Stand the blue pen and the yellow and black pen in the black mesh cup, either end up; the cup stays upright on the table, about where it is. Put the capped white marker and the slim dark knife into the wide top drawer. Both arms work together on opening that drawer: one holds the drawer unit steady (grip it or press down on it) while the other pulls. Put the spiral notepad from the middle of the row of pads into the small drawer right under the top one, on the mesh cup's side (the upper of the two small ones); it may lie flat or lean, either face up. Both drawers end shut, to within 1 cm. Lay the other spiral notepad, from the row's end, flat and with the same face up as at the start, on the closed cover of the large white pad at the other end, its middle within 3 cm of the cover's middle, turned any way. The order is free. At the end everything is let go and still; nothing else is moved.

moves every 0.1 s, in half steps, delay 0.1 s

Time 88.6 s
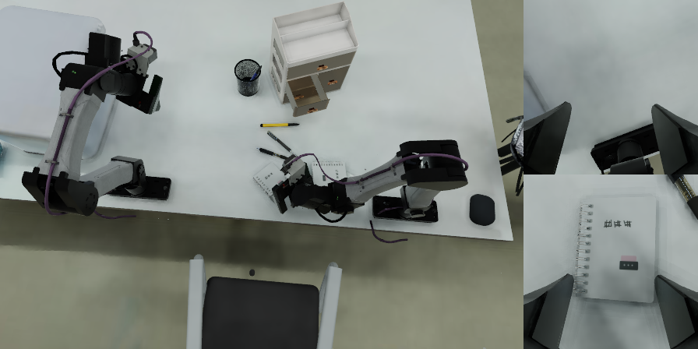C570 R513754338438554556572511569086 L417706385527584548587500450086

R509518507518512476500
R509516507516510478500
R513514509512508483500
R517512509507506487500
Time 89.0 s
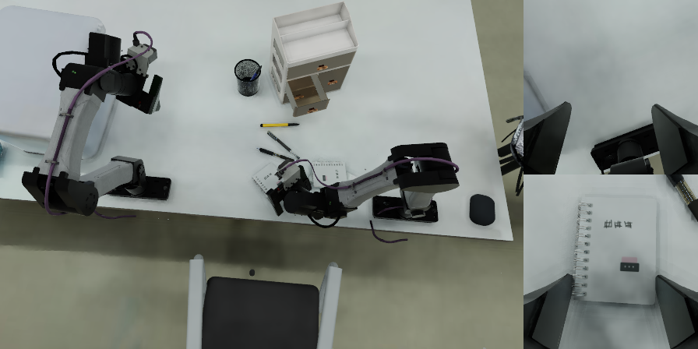C570 R511755337442554561574503567086 L417706385527584548587500450086

R517510509505506488500
R517510509505506488500
R517510509505506489500
R517510509505504489500
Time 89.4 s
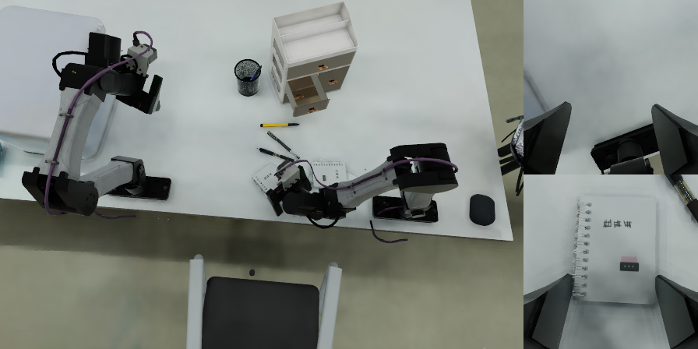C570 R512755337443554562575502567086 L417706385527584548587500450086

R515508509503504492500
R511506507503502494500
R509506505
R506504503
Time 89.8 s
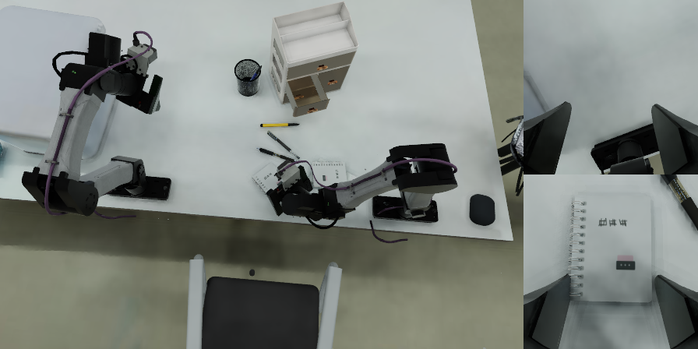C570 R513755338445554564576499566086 L417706385527584548587500450086

R504504504
R504504502
R504504502
R504504502
R504504502
R504504500
R504504500
R504504500
R504504500
R502504500
R502504500
R502504500
R502504500500500500460
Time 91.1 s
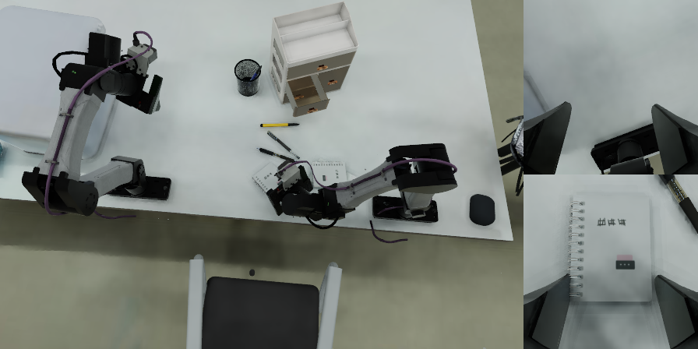C570 R513755338445554564576499565086 L417706385527584548587500450086

R502502500500500500460
R502502500500500498460
R502502502500500498460
R500492504504502504460
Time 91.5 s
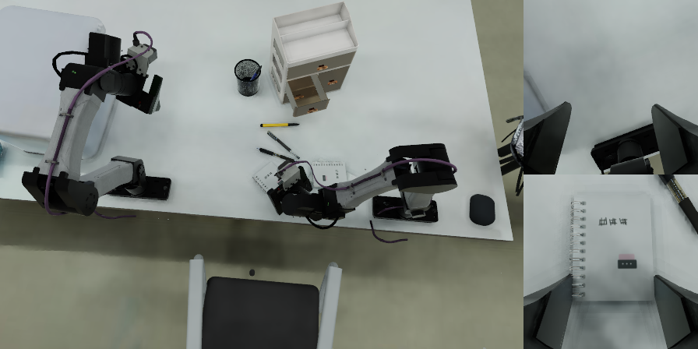C570 R513755338445554564576499565081 L417706385527584548587500450086

R496482504507502507490
R502472504510504503490
R509462505514504499490
R520448502509500489490
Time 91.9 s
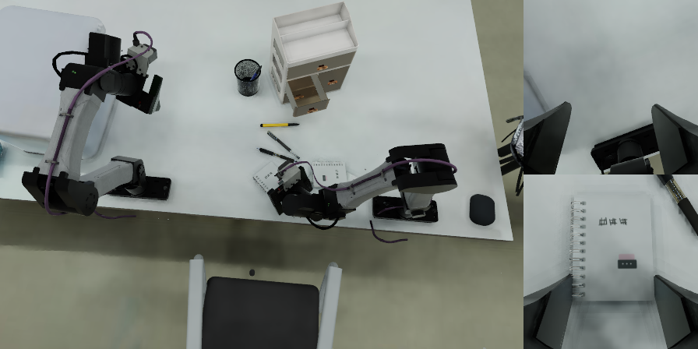C570 R513755338446553565576498565081 L417706385527584548587500450086

R528432501502498482490
R544402518493498472490
R545372532485500471490
R541344551476508476490
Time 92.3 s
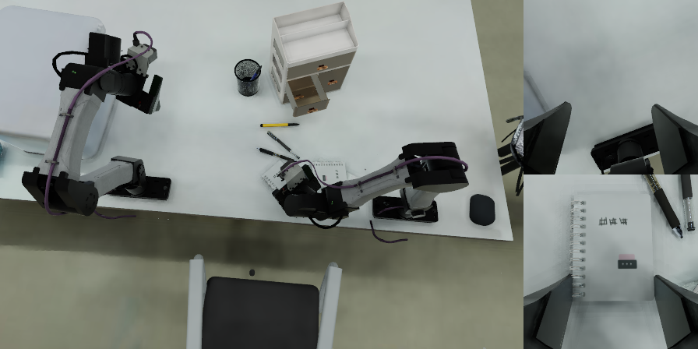C570 R522750340457563565574483565081 L417706385527584548587500450086

R540328565470516483490
R546338568462522483490
R560354567454526484490
R566362568451526486490
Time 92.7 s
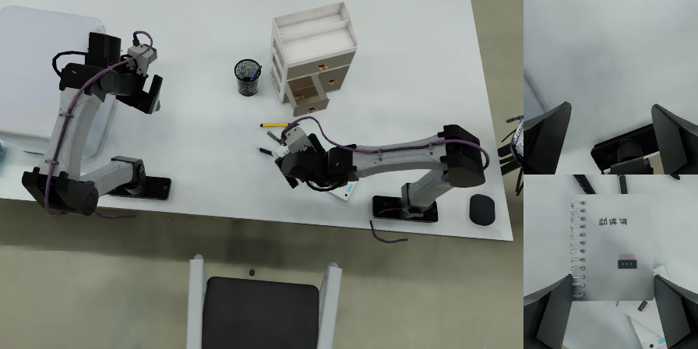C570 R528729355474576559581484556081 L417706385527584548587500450086

R567360570449526491490
R566374580451524494490
R566390588451522496490
R544412606468520505490
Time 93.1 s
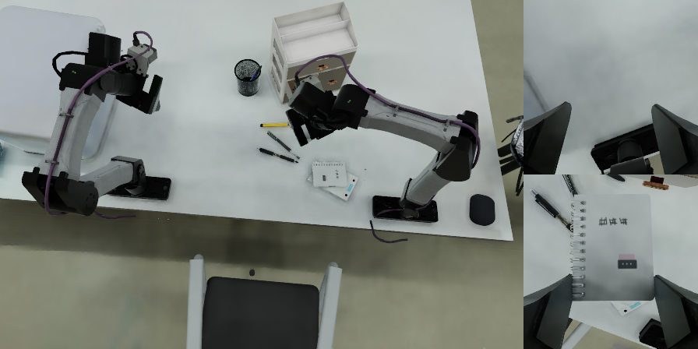C570 R538711373489589544591491541081 L417706385527584548587500450087

R515420623483516516490
R493450595496508518490
R482472564502502518490
R486482523501498514490
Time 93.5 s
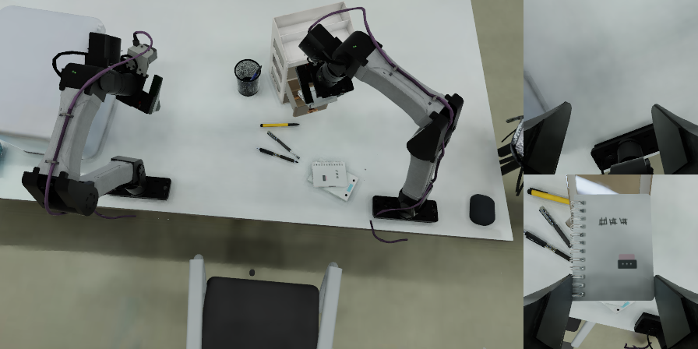C570 R542708392494593537595494530081 L417706385527584548587500450087

R481474510503496514490
R481466508505498516490
R480462506507498515490
R480460506508498517490
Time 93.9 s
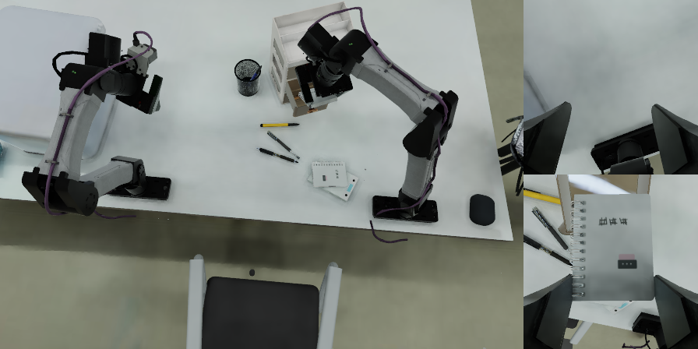C570 R542710392495593535595493531081 L417706385527584548587500450087

R480458506508498517490
R480458506508498517490
R480458506510498517490
R482462506509498515490
R488468505507498511490
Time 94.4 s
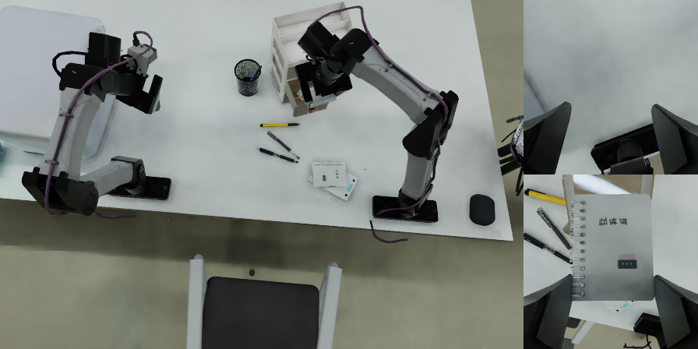C570 R541709393493593535595496531081 L417706385527584548587500450087

R492472503507498509490
R496476502505500508490
R500484500505500506490
R500486500504500504490
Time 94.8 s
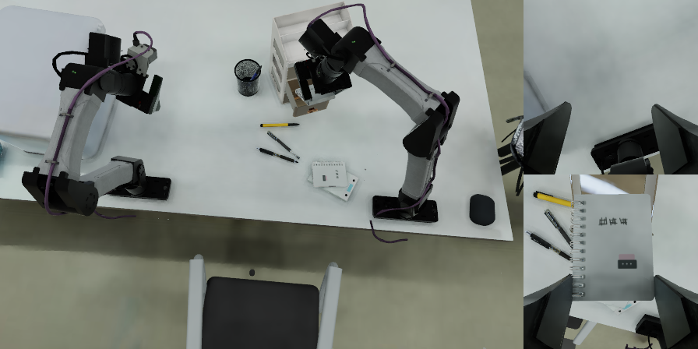C570 R540707393490593536595498532081 L417706385527584548587500450087

R500488502
R498494502
hold
R498502504
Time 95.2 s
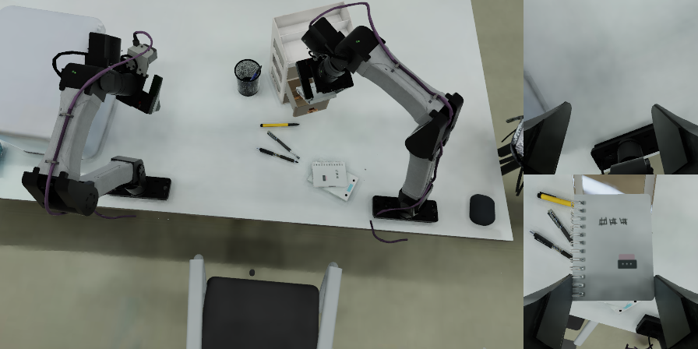C570 R540705392489592537595499532081 L417706385527584548587500450087

R498502504
R498502504
R498502502
R498502504
R498502504
R498502504
hold
R503526506
R507548507502502502490
R506548503
R504540518
R493524533
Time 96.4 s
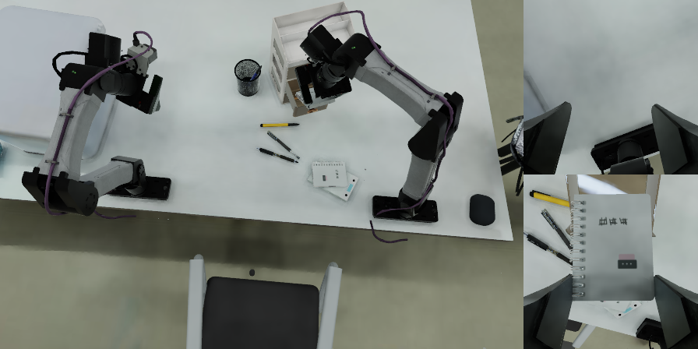C570 R540711393489592537595498532081 L417706385527584548587500450087

R493528537
R498530526
R496538520
R496544518493498495490
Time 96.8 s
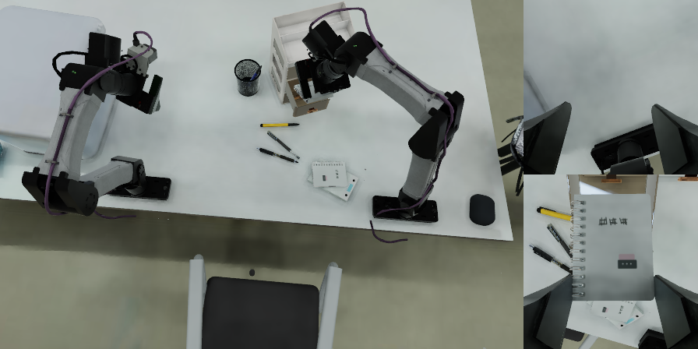C570 R539710397486590541595501531081 L417706385527584548587500450087

R494548521493500495490
R494546521493500495490
R494540519494500497490
R494536519494500499490
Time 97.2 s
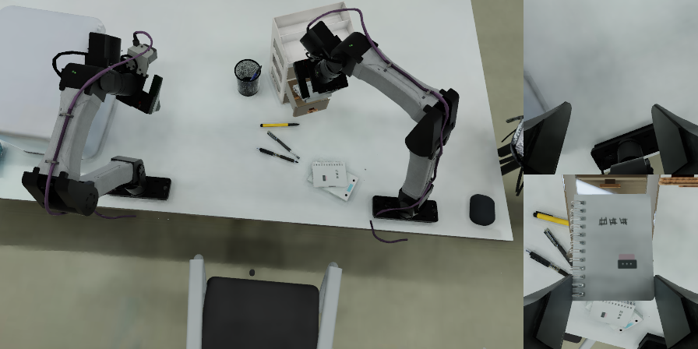C570 R539714399488591540595499531081 L417706385527584548587500450087

R492534521
R493530517
R493526511
R493524507
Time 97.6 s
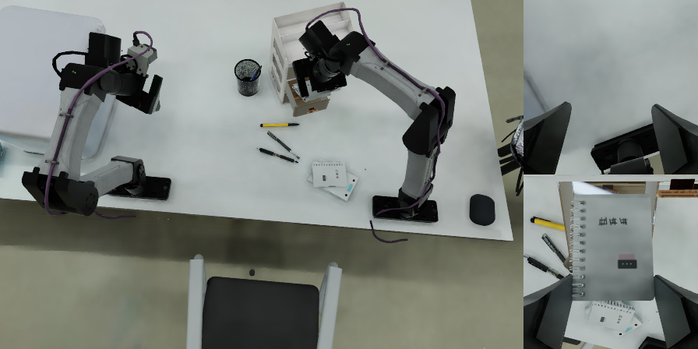C570 R539715401488591541595499531081 L417706385527584548587500450087

R494524505494498499490
R494524505494498499490
R494526503494498499490
R494522503
R496514500
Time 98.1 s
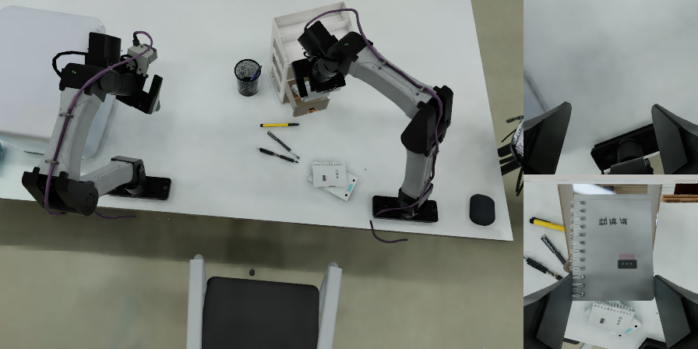C570 R538717402488591539595499531081 L417706385527584548587500450087

R500506500
hold
hold
hold
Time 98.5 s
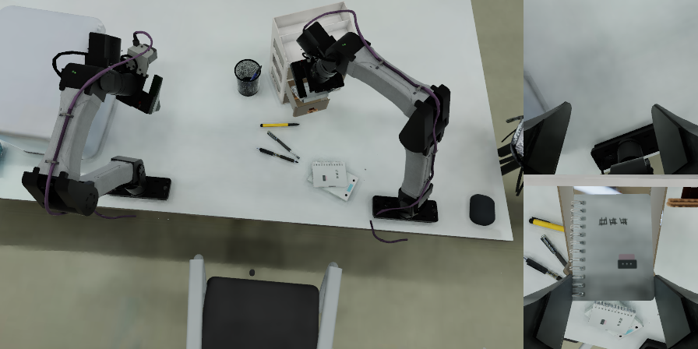C570 R538718402488592538595499532081 L417706385527584548587500450087

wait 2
R495510514
R490520527
R487526535
R489522531
R488512521504500502490
R486502517511500505490
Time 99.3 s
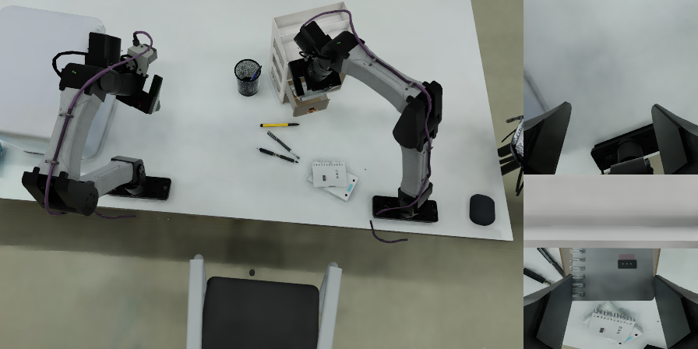C570 R537723407489592537595499531081 L417706385527584548587500450087

R486502519515500507490
R488506519514500505490
R495508514514500503490
R497500516516500503490
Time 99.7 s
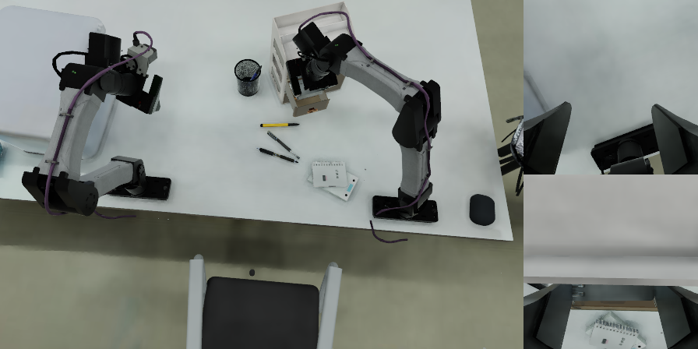C570 R534725409486590541595501531081 L417706385527584548587500450087

R497498516518500502490
R499500514518500502490
R501498510514502503490
R503496506510502501490
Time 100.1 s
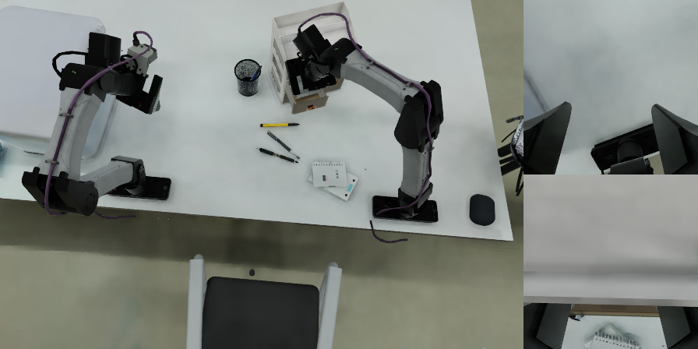C570 R534726412484587547595500532081 L417706385527584548587500450087

R502496502508502499490
R502494502506502499490
R502494502506502499490
R502494502506502499490
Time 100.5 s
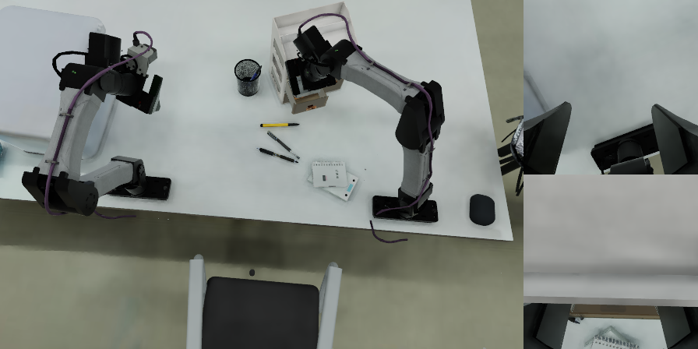C570 R534726412484587547595500532081 L417706385527584548587500450087

R502494502506500499490
R504494500
R504494500
R504494500
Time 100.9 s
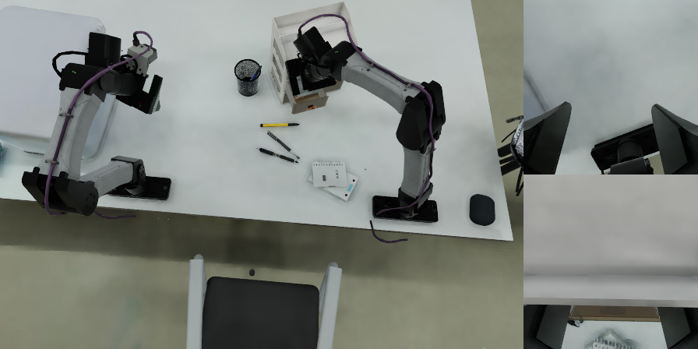C570 R534726412484586549595500531081 L417706385527584548587500450087

R504492500
R504492500
R504494500
R504494500
R502494498500502500514
R502494498500502500506
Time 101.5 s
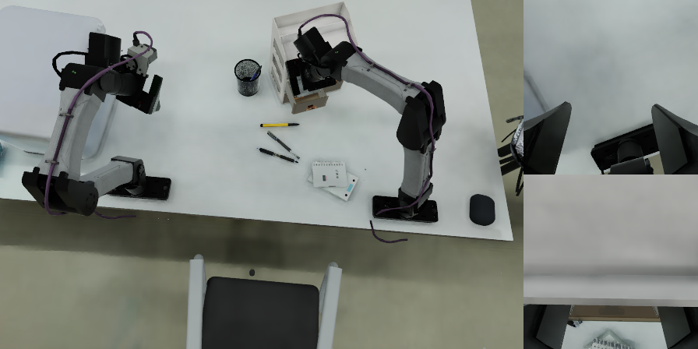C570 R534726413484585550595499532081 L417706385527584548587500450087

R502496498500502500506
hold
hold
R500506498
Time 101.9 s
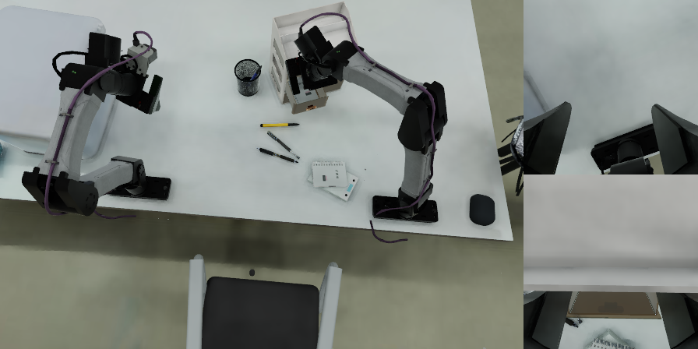C570 R534724413484585551595499531086 L417706385527584548587500450087

R502504496
R504502496
R505498493496500496500
R507492491496500496500
R509480487494500497500
R511470485494500497500
R509462483
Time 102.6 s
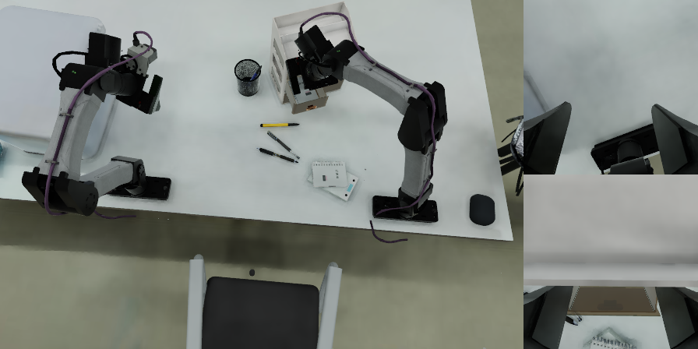C570 R535723412485585550595499531086 L417706385527584548587500450087

R506460481498500498500
R505464484
R501468488500500502500
R499476490
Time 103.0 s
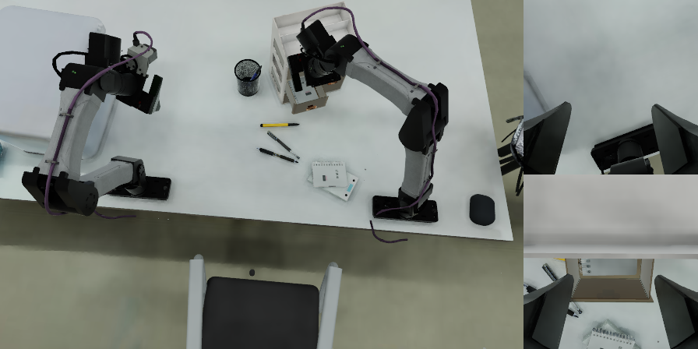C570 R535718412485585550595499531086 L417706385527584548587500450087

R497484490
R497488490
R497492490
R497492490
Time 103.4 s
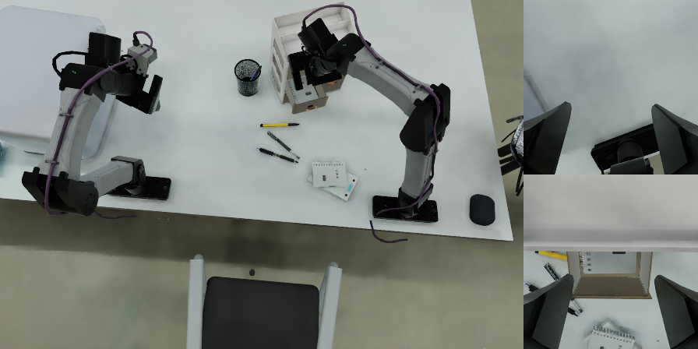C570 R536717411484585551595499531086 L417706385527584548587500450087

R497492490
R497490492
R498492496
R500494498
